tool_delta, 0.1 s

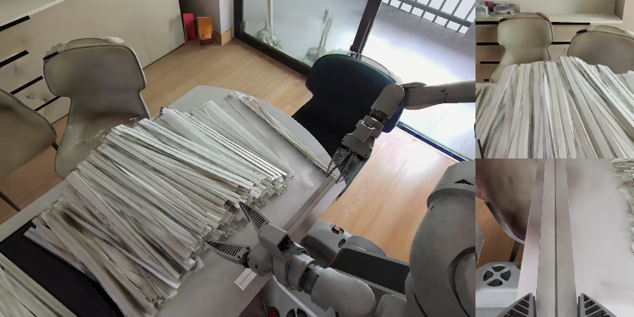R 341 940 567, -54 60 -59, -73 0 68, 32. L -30 718 299, -71 36 61, 65 0 76, 119. Camera 1005, 0 82 57, 100 0 0

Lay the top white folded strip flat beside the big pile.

R489508508498497501468
